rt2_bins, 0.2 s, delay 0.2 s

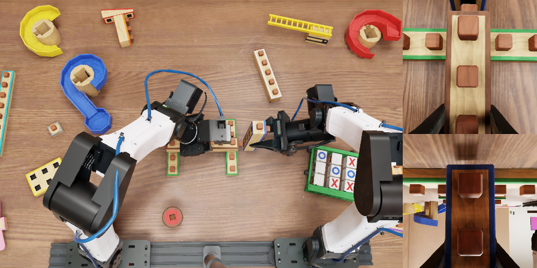R 280 -110 81, 0 88 -48, -100 0 -1, 31. L 279 7 44, -2 -51 -86, -100 0 2, 31. Camera 26 42 910, 31 -2 -95, -1 -100 2

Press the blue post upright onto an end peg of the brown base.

0 127 129 128 128 127 128 255 128 128 128 128 128 128 255
